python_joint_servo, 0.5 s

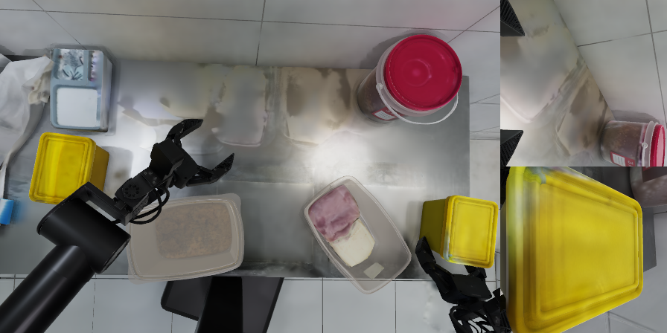R joints 34 -51 1 -90 -44 -2 9, 342 -450 17, 74 14 -65, 18 -98 0, 97. L joints 27 28 -5 -115 14 18 -11, 389 185 79, 76 -39 -51, -46 -89 0, 103. Camera 292 103 699, 8 -2 -100, 34 -94 4
right.servo_j([0.602, -0.887, 0.018, -1.568, -0.769, -0.028, 0.151])
right.gripper.move(0.097)
left.servo_j([0.477, 0.487, -0.095, -2.015, 0.250, 0.312, -0.192])
left.gripper.move(0.103)

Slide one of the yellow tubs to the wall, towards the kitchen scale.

right.servo_j([0.586, -0.908, 0.033, -1.576, -0.752, -0.019, 0.174])
right.gripper.move(0.060)
